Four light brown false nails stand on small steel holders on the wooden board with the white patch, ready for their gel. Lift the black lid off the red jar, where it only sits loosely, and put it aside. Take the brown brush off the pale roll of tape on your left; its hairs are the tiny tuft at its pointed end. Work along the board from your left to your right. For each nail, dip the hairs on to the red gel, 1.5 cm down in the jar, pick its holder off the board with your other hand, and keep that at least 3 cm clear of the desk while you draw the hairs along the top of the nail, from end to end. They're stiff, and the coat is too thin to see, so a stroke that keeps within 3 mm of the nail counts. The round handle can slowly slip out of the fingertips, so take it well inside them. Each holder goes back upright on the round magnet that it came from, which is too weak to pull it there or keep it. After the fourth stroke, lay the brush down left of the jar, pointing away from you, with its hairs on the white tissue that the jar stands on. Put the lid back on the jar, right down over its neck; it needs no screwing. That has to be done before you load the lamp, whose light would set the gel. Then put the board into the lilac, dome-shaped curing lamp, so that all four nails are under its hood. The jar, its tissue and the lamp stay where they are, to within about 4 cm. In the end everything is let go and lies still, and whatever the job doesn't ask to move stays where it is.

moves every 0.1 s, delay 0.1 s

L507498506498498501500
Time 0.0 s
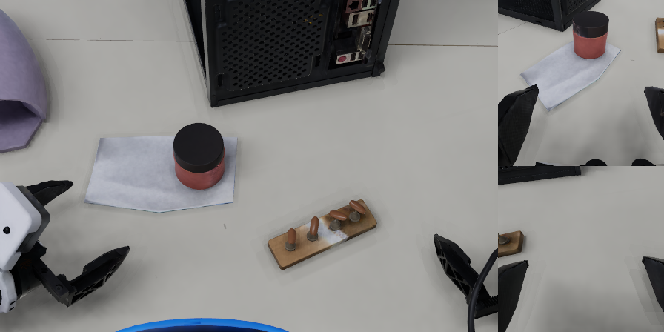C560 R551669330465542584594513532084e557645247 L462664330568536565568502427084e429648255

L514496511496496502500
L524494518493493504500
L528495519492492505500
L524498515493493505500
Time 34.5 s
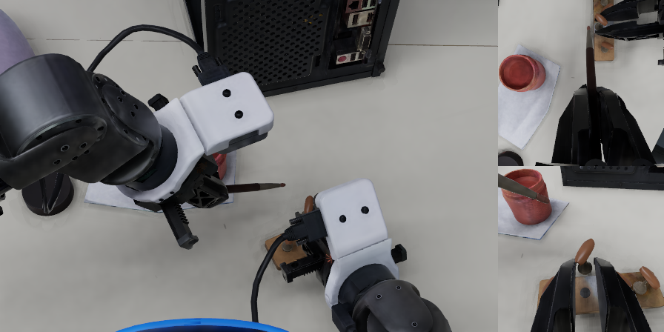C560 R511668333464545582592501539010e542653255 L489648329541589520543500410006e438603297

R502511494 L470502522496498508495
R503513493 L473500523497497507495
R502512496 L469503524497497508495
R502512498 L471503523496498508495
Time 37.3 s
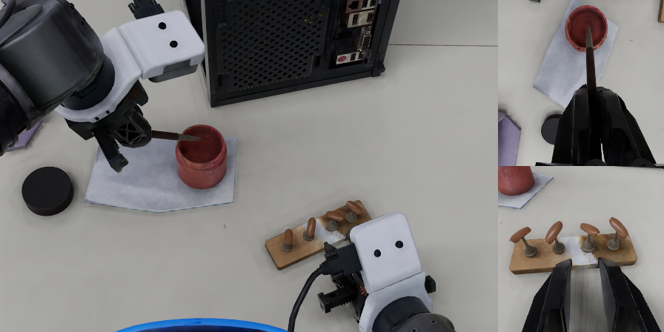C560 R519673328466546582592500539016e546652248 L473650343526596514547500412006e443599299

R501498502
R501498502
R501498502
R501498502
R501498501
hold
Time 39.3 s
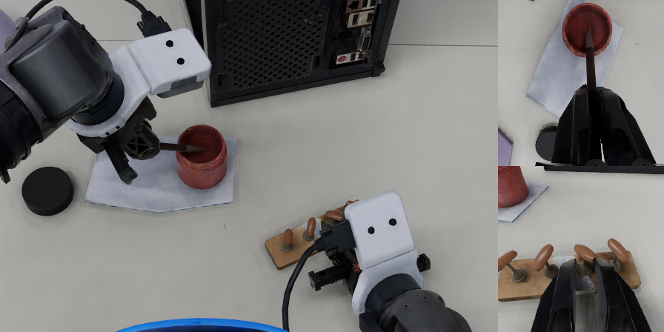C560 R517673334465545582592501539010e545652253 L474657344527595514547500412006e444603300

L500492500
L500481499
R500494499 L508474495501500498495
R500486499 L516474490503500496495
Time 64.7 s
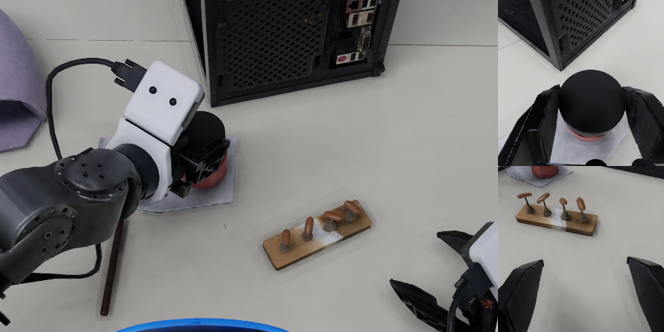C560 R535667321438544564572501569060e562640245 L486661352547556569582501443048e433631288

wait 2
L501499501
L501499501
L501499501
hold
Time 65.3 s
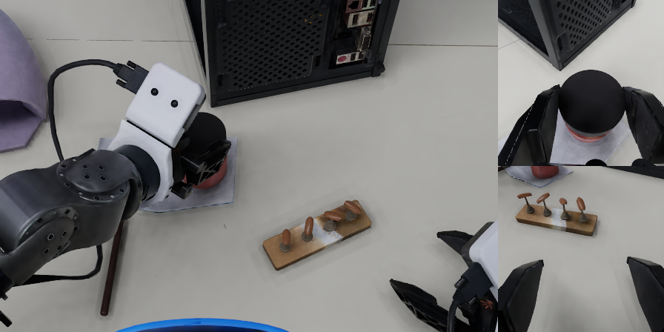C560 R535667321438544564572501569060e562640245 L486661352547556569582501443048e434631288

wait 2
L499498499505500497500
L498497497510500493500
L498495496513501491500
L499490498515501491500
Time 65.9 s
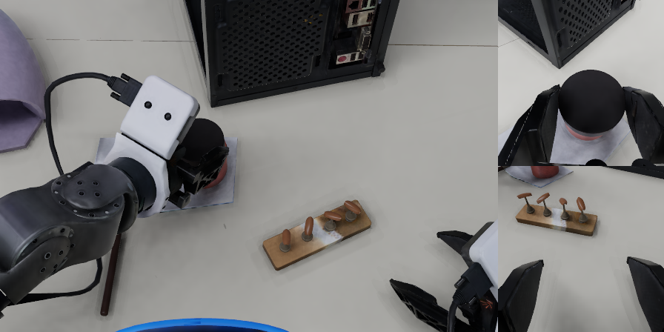C560 R535667321438544564572501569060e562640245 L486662351549550571582500443048e432634285

L499490499515500492500
L499490499515500492500
L500495499510500495500
L501498500505500497500
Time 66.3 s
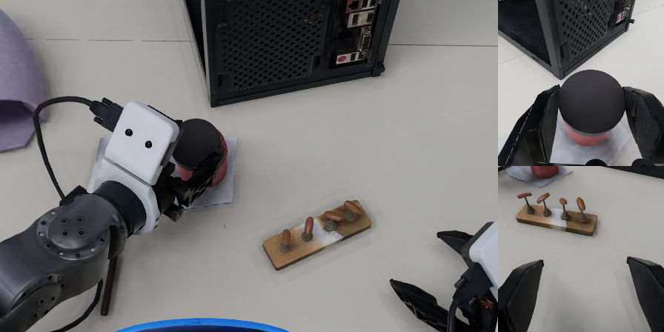C560 R535667321438544564572501569060e562640245 L485661350553533578583500444048e431638280

L501502501
L501505500
L502504501
L502503501
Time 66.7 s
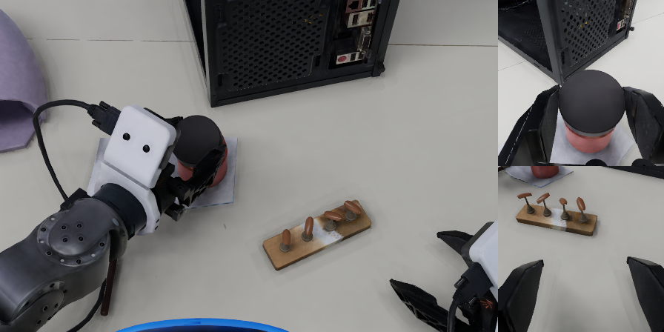C560 R535667321438544564572501569060e562640245 L485661350554530579583500444048e431639279

L503503502
L503501502
L503501502
L503501501
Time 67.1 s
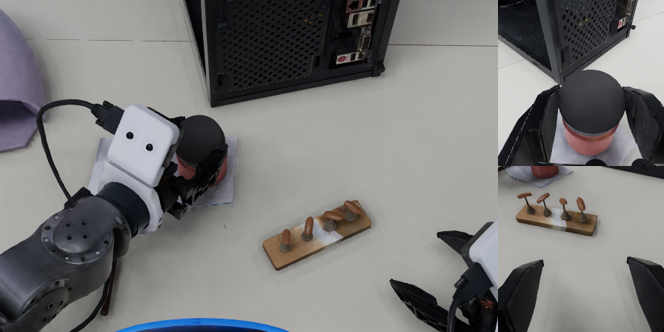C560 R535667321438544564572501569060e562640245 L486662351553530579583500444048e432640279

L503502501500501501500
L502502501499501502500
L502502501496501503500
L502503500494501504500
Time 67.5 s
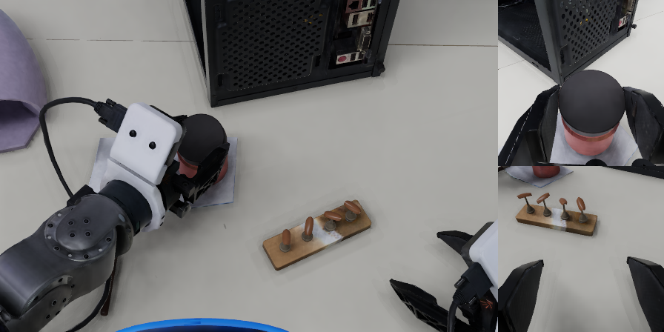C560 R535667321438544564572501569060e562640245 L486662352553531579583501444048e433639280

L502505499492501505500
L502505498491500505500
L501504499491500506500
L501505498490500506500
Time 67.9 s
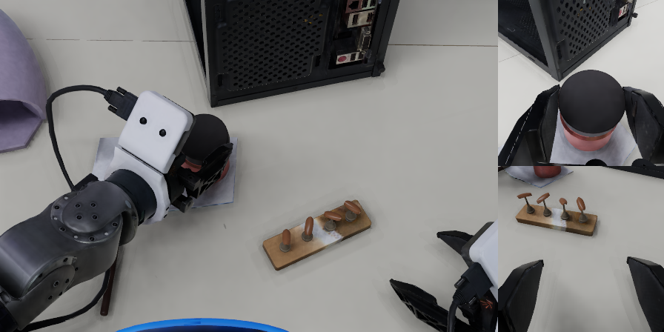C560 R535667321438544564572501569060e562640245 L487663352552540575582501443048e433637283

L501505498491504506500
L500506498491506505500
L500507498492509505500
L499507498493510504500
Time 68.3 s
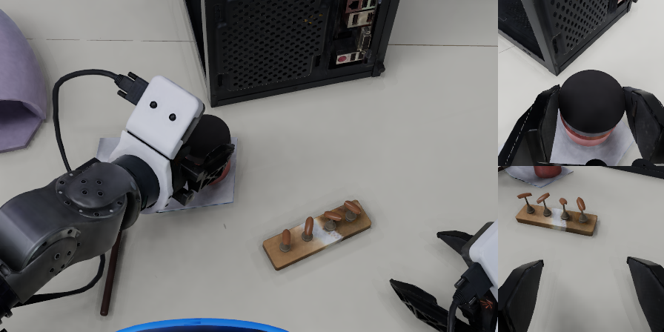C560 R535667321438544564572501569060e562640245 L487664352552550569579501439048e434634286

L498506498496510503500
L498506498498509502500
L498503499500505501500
L498502500
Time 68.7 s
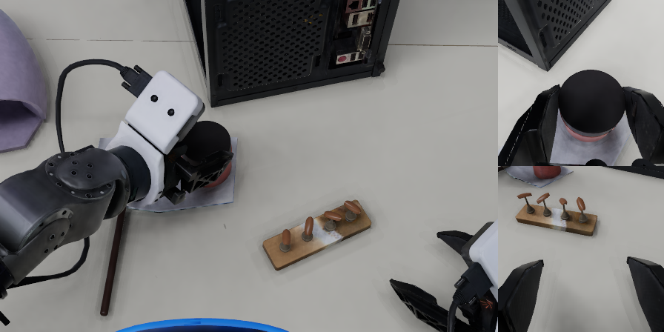C560 R535667321438544564572501569060e562640245 L488665352558554560572500431048e434631288

L498502500
L498501500
L497502500
L498502500
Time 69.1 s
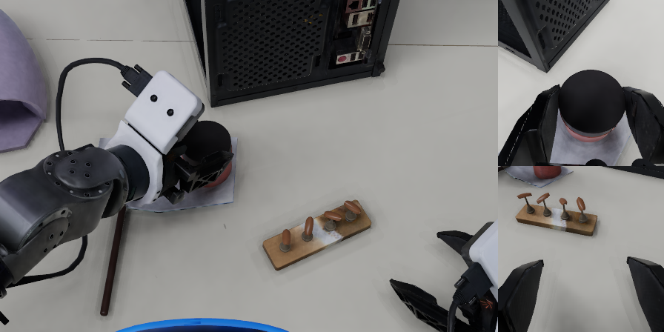C560 R535667321438544564572501569060e562640245 L488665352559554560571500430048e434631288

L498501500
L498501500
hold
L499501500499500501519
L499501500499500500519
L499500500500500500512
L501497501
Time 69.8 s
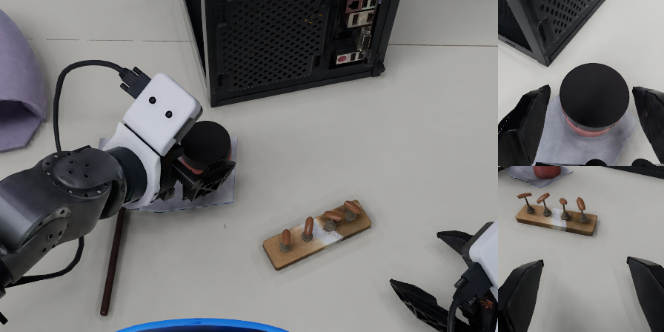C560 R535667321438544564572501569060e562640245 L487667352558556559571500430065e434631288

L502497501
L502497500
L502498500
L502498500
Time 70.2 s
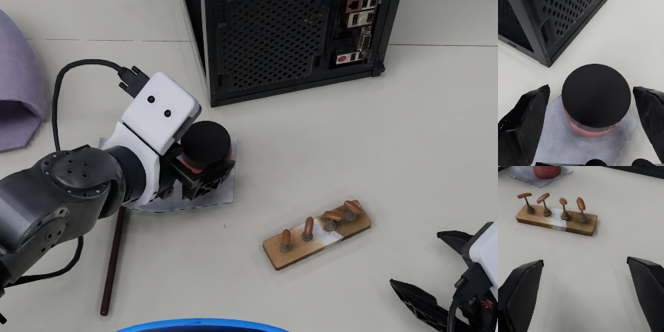C560 R535667321438544564572501569060e562640245 L487666352558555560571501430066e434631288

hold
L493496493
L486493485
L481491474
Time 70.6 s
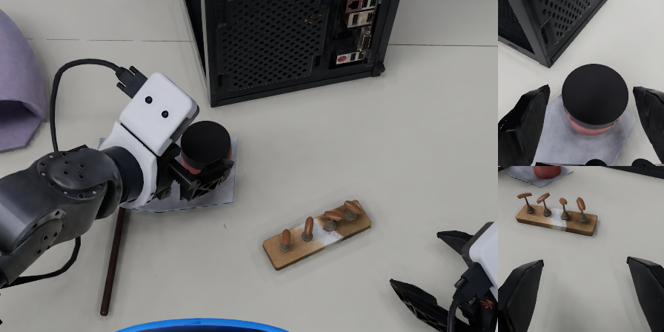C560 R535667321438544564572501569060e562640245 L485665351558555560571501429066e432631287

L478490470
L494494465501506497500
L508499463502511496500
L522505468503513495492
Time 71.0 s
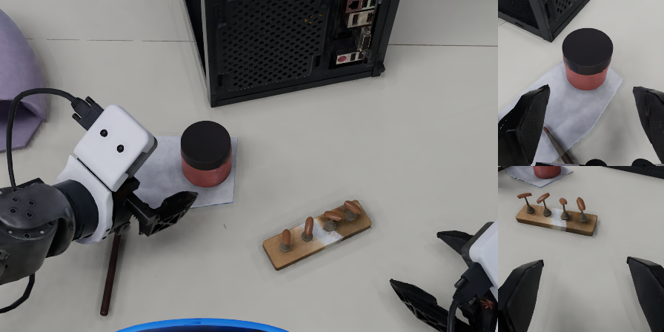C560 R535667321438544564572501569060e562640245 L479664340560555558569500428066e423629279

L528510473504514496492
L523512482503511497495
L520512484502509498494
L517513486501508498495
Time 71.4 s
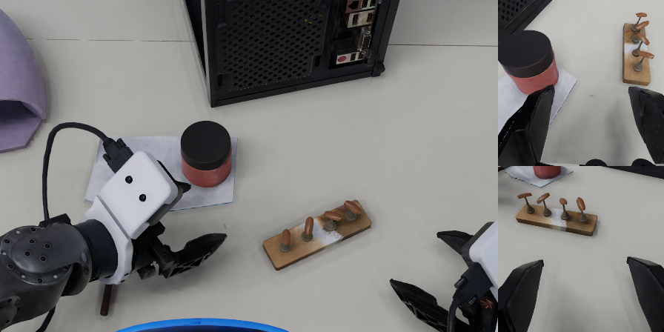C560 R535667321438544564572501569060e562640245 L486665332571549551559500419058e423632276

L516514485500508498500
L512513487500506499500
L509510490500504500500
L508509491500504500500
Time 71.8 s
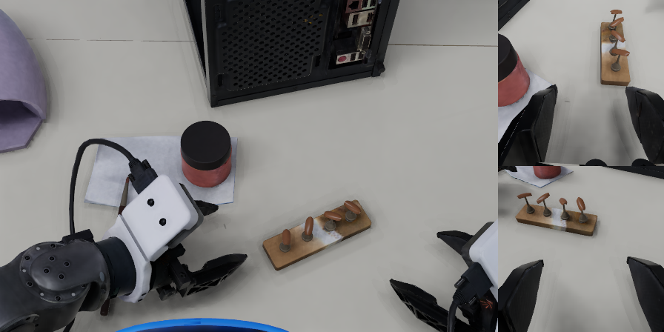C560 R535667321438544564572501569060e562640245 L492668328577546545551500414054e425635276

L507509492500504500500
L506509492499503500500
L506509492499503500500
L506508492499503499500
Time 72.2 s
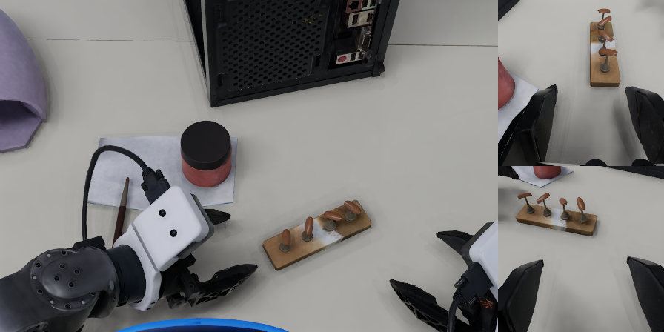C560 R535667321438544564572501569060e562640245 L495670326579545543547501412054e426636276

L506508492499503499500
L504507493
L503506494
L501506495
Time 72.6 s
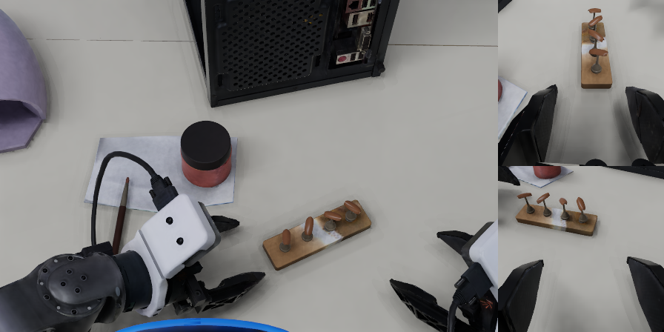C560 R535667321438544564572501569060e562640245 L496670325580544541545501411054e427637276

L501506496
L501505496
L500505496
L500504497
L500502498
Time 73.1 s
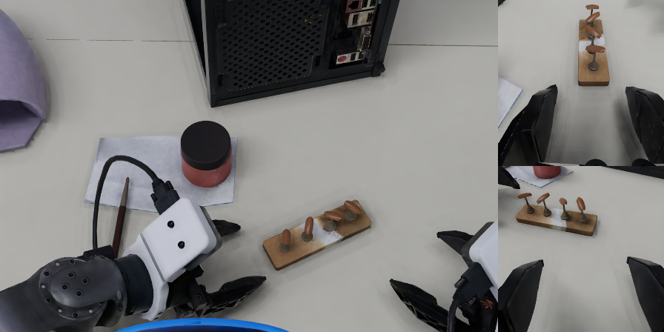C560 R535667321438544564572501569060e562640245 L497671324580544540545500411054e427637276

hold
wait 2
L507504502500501500495
L514508505500501500495
L517510509
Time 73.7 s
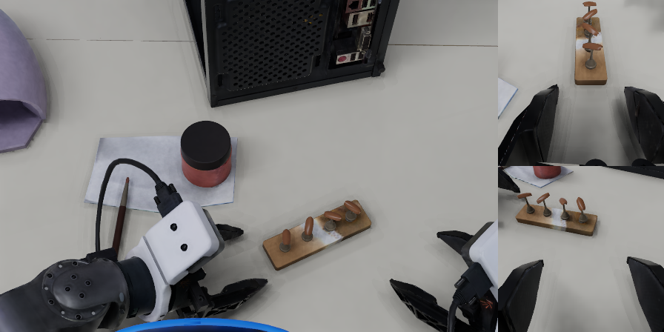C560 R535667321438544564572501569060e562640245 L498673324581544539544499410051e428638276

L515509511
L509506507
L507504507
L509502507
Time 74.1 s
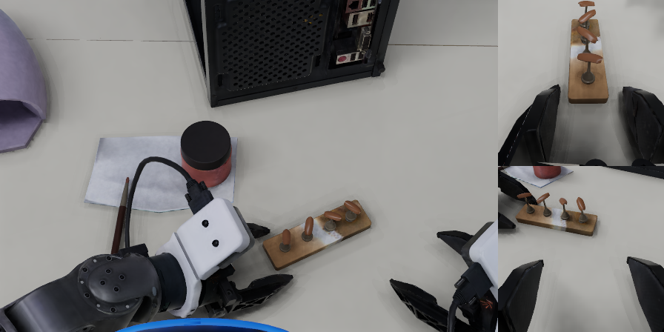C560 R535667321438544564572501569060e562640245 L503676326581544539544499410049e433641279

L508501506
L503501504
L500500502
L501499502501500501471
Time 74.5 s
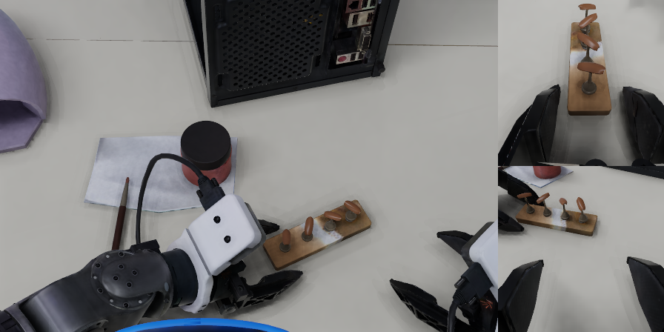C560 R535667321438544564572501569060e562640245 L506676327581544539544499410049e435641280

L501499501501500501471
L500499501501500501484
L501499500500500500491
L501499500500500500491
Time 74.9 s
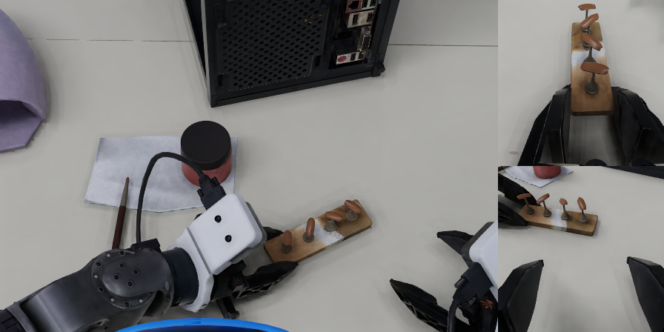C560 R535667321438544564572501569060e562640245 L506676327581544539543500410031e435641280

L500500500500500500490
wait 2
L500495500
L500490500
L500487500
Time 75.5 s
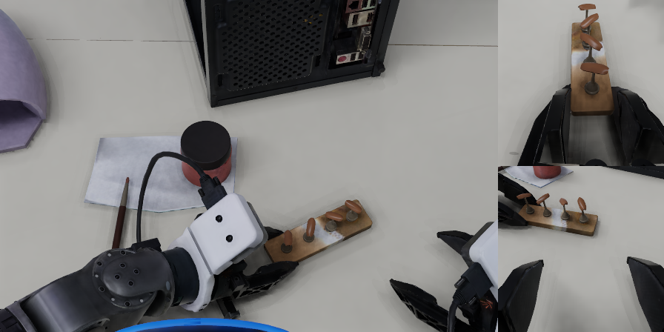C560 R535667321438544564572501569060e562640245 L506676327581545539543500410031e435641280

L500485501
L500489502
L500493502
L499496503
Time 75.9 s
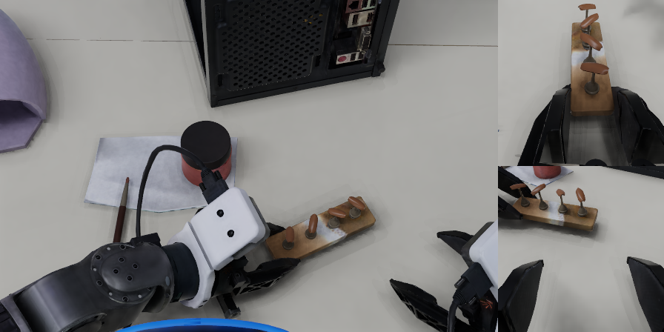C560 R535667321438544564572501569060e562640245 L506672327581545538543500410031e434640281

L499496503
L499496503
L499497503
L500497502
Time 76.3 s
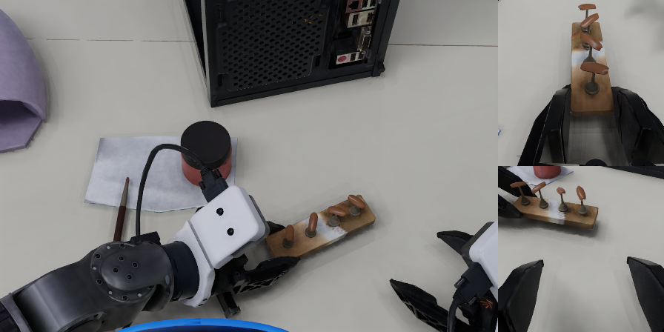C560 R535667321438544564572501569060e562640245 L506672327580545538543500410031e434639281

L500498501
hold
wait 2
L489498497500497500490
L477497493500493500490
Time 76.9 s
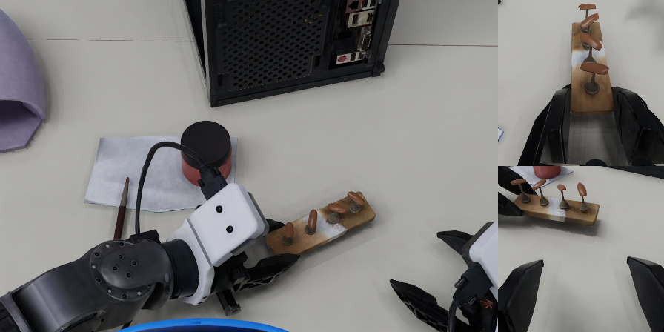C560 R535667321438544564572501569060e562640245 L506671327580545539544500410031e433639280

L466497490500490500490
L465495488500489499490
L480494492501493498490
L480492492501493498490
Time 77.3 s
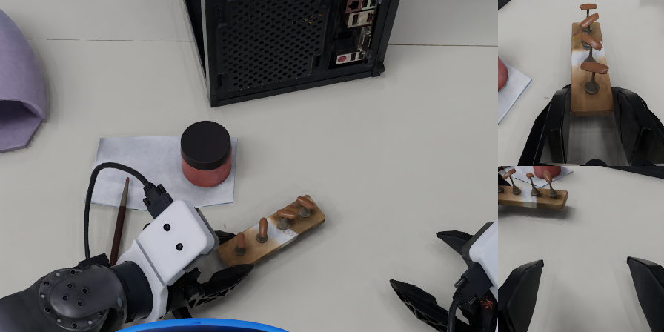C560 R535667321438544564572501569060e562640245 L494671324575546548554500416031e425637274

L472494491500490499490
L477497491500492500490
L477495494501491499490
L471495494501488499490
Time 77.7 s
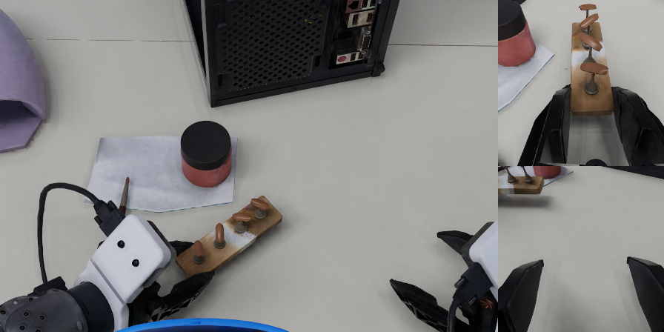C560 R535667321438544564572501569060e562640245 L485669322570545556562501422031e419634267

L474499494499490500490
L475495497501488498490
L468498498500485499490
L474499497500488500490
